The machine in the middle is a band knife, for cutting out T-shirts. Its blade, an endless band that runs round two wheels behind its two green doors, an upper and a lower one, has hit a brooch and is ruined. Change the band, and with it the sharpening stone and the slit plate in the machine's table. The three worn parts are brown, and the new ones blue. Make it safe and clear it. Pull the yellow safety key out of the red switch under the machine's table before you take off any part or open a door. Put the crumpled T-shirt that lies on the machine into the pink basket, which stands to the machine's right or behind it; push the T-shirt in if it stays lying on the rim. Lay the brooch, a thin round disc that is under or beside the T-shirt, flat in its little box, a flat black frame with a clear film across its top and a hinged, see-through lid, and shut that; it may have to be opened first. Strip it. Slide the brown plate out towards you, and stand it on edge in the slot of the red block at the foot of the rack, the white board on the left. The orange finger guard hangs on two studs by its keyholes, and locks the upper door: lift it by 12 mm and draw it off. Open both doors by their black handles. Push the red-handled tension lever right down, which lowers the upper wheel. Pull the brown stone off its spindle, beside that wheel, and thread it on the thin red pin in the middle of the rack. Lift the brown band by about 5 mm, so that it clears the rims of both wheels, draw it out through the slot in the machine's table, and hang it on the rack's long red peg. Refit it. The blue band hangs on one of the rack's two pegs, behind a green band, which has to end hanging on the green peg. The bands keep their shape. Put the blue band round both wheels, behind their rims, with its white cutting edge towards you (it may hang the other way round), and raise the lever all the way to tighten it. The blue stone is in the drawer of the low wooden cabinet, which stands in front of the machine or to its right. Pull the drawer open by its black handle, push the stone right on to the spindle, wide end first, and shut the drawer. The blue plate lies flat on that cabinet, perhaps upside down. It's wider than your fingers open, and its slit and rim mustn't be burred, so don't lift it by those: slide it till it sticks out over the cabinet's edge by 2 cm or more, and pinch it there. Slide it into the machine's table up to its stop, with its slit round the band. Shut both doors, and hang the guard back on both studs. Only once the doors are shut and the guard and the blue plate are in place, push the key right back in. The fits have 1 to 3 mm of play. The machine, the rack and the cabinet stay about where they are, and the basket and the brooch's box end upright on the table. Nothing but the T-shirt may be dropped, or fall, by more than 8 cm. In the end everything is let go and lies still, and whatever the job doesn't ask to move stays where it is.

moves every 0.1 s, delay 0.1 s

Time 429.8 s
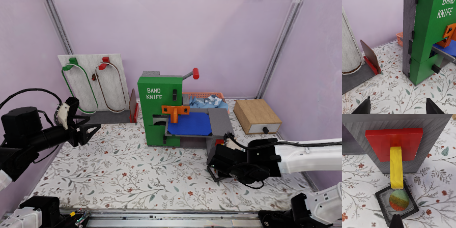C540 R545638340501575566600503496000 L429598359558527577580501440066

R507512511514509512500
R506507509512508511500
R507505507509508510500
R511508505508507508500
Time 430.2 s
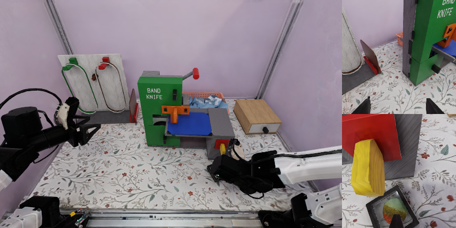C540 R547644343499568574599512490000 L429598359558527577580501440066

R513508504506507506500
R513507503506506505500
R512505503505506505500
R513506503505506504500
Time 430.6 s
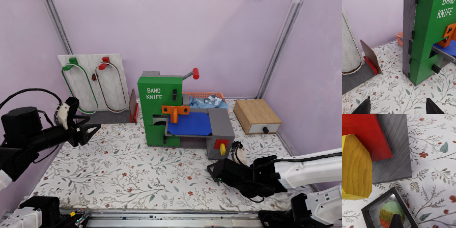C540 R549646344499565576598517488000 L429598359558527577580501440066

R513506503504506504500
R513505503504506503500
R512504503503505502500
R511503502503504501500
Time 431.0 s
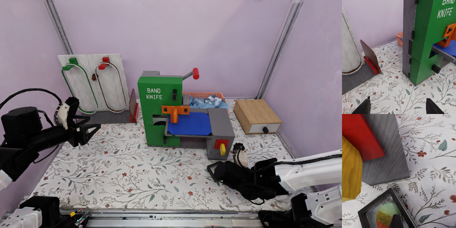C540 R550648344498563577597521486000 L429598359558527577580501440066

R510502502503504500500
R511502501502504500500
R511502501502504500500
R512503501502504499500
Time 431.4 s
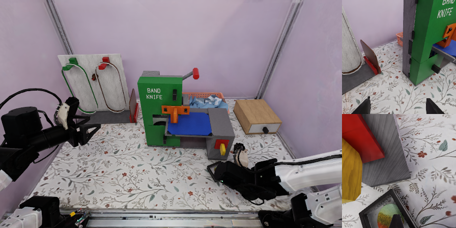C540 R550648344498562578596522485000 L429598359558527577580501440066

R510503501501503499500
R506501501
R503499501
R502499501
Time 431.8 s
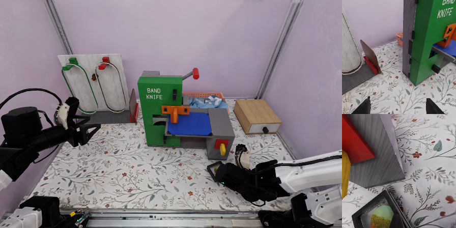C540 R552649344500562579596521484000 L429598359558527577580501440066

hold
hold
hold
hold
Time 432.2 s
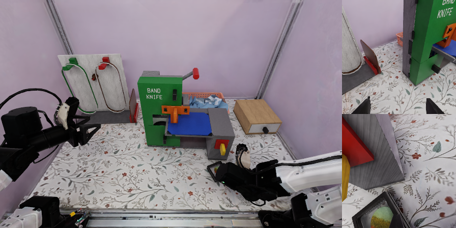C540 R552648345500561579596522483000 L429598359558527577580501440066

hold
R498506499
R496511499500499501500
R496513499
R495514500
R493511500
R493508501
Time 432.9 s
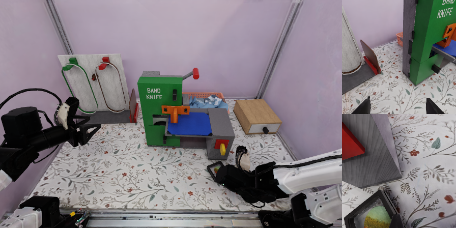C540 R553652344501561579596521483000 L429598359558527577580501440066

R494509500
R495509500
R495511499
R496514498
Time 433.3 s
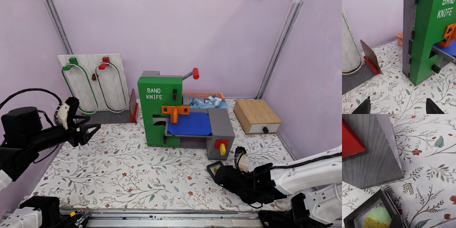C540 R552653345500560580596523483000 L429598359558527577580501440066

R497514496497498500500
R497514495496498500500
R497513493495497499500
R497513493495497499500
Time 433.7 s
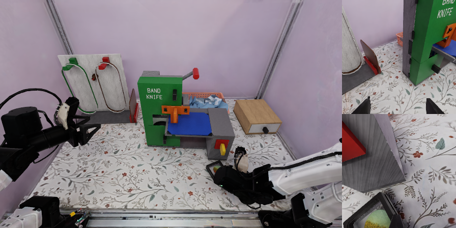C540 R552653346500557582595525482000 L429598359558527577580501440066

R498513493494497499500
R498513493494497499500
R499513493494497498500
R499513493494497498500
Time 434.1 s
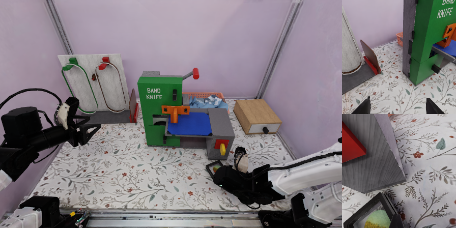C540 R551653347500556583595526482000 L429598359558527577580501440066

R500512493494497498500
R500512493494497498500
R501512493494497498500
R501512493494497498500
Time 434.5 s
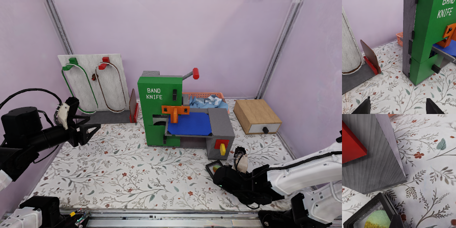C540 R551653347501556583595526482000 L429598359558527577580501440066

R501512492493497498500
R501512492493497498500
R501512492493497497500
R500512488493497498500
R499512483493497498500
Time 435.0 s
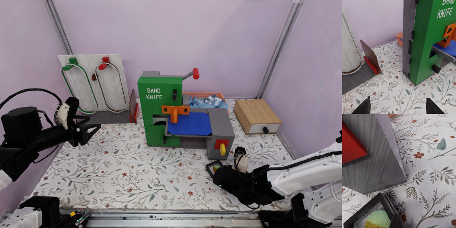C540 R551653347500556583595526482000 L429598359558527577580501440066

R498512479493497497500
R497512476493497497500
R496512476493497496500
R495512476492498496500
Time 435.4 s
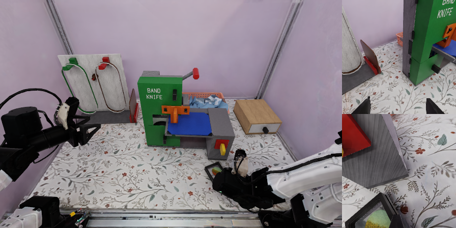C540 R550653344499555584594529483000 L429598359558527577580501440066

R493511478492498496500
R491511479492498496500
R489511481491498496500
R486511482491498497500
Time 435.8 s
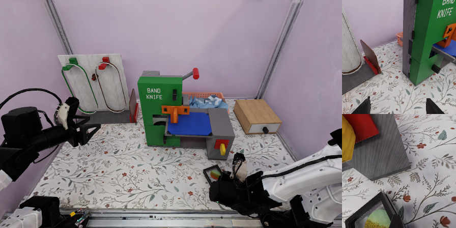C540 R547653340499554584595528483000 L429598359558527577580501440066

R484511483491497497500
R482511484491497498500
R486511485491497499500
R489511487490497500500
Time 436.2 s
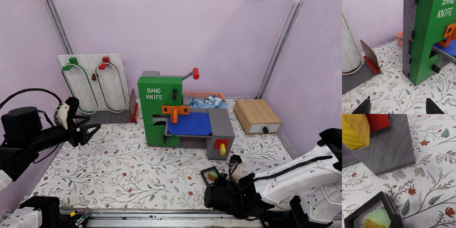C540 R544653339501553585595525483000 L429598359558527577580501440066

R493504489490498500500
R494496491490498500500
R493487492490497500514
R494480493491496500507
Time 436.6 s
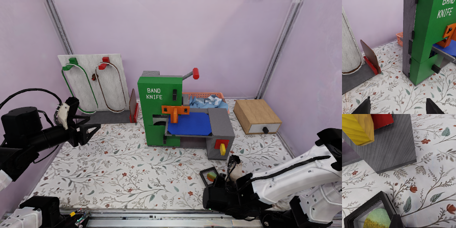C540 R543653338501556583595524482000 L429598359558527577580501440066

R492481490492491497529
R488483488495485494521
R486486486496480491540
R484488484496477490531
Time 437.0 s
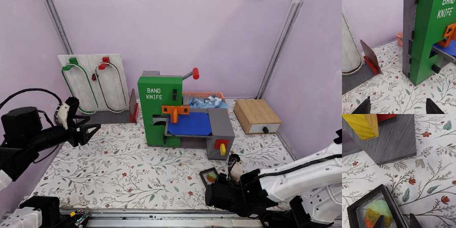C540 R543651334498563577597520486033 L429598359558527577580501440066

R485490483496476489540
R487491483496476489535
R491493487498481490524
R493494489498483491511
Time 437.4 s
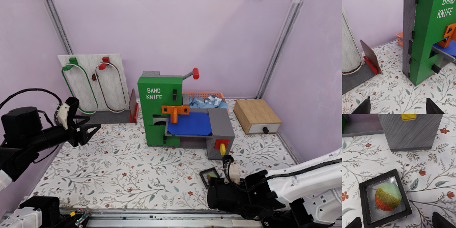C540 R540651329489568572599512505084 L429598359558527577580501440066

R494494490499485492500
R494493490499485493500
R494492491499486494500
R494492491499486494500
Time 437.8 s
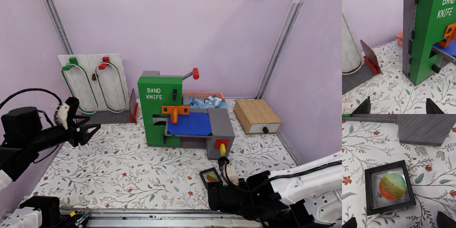C540 R539651326486572568599505515091 L429598359558527577580501440066

R494492491499486494500
R494492492500487495500
R494491494501490497500
R495491496501493499500
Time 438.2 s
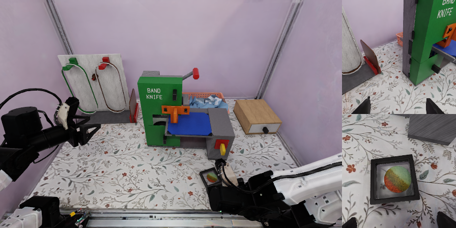C540 R538652323483575564597500526091 L429598359558527577580501440066

R496491498502496500500
R496490499502497501500
R496490499502497501500
R496490500502497501500
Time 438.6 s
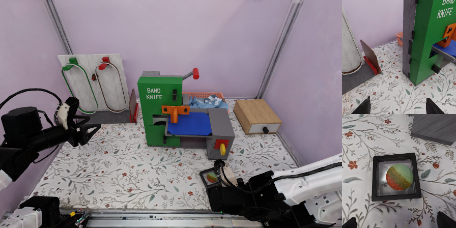C540 R538652322482575563596499529091 L429598359558527577580501440066

R496490500502498501500
R496492501
R497495501
R496495502
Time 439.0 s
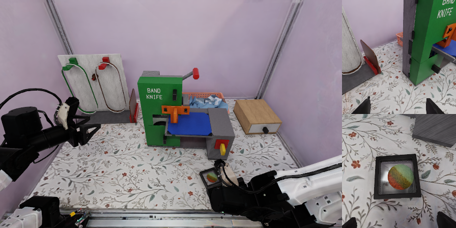C540 R538651322481575563595498531091 L429598359558527577580501440066

R496495502
R496495502
R497497502
R499498501
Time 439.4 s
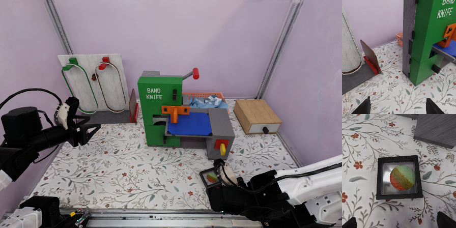C540 R537650322480575563595499531091 L429598359558527577580501440066

hold
hold
hold
hold
